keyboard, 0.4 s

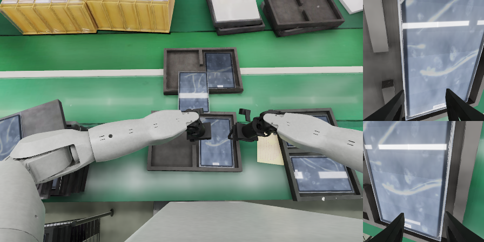R 243 784 232, -35 94 1, 94 35 -2, 46. L 104 785 235, 34 94 1, 94 -34 -1, 47. Base. Head 0 68. Camera 885, 0 93 37, 100 0 0

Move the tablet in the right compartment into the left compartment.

R> a4 f35 s2 i1 e1 x1 L> f31 w9 i1 e1 x1
